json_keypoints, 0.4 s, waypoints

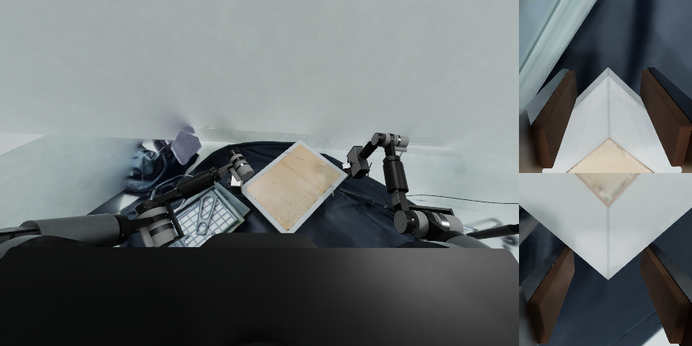R 626 -486 81, 0 0 -100, 100 -4 0, 36. L 538 102 79, -1 1 -100, 100 -3 -1, 34. Base. Camera 136 1 929, 51 0 -86, 0 -100 0
{"right": {"points": [625.2, -486.0, 201.0, 597.8, -485.3, 80.9, 653.6, -487.5, 81.1]}, "left": {"points": [538.9, 101.1, 199.0, 565.2, 101.4, 78.8, 511.1, 103.2, 79.2]}, "base": [0.0, 0.0, 0.000]}

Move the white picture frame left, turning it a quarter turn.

{"right": {"points": [628.0, -485.6, 186.2, 602.9, -484.6, 66.1, 654.0, -486.6, 66.3]}, "left": {"points": [540.9, 100.8, 184.6, 564.5, 101.3, 64.5, 515.9, 102.9, 64.8]}}
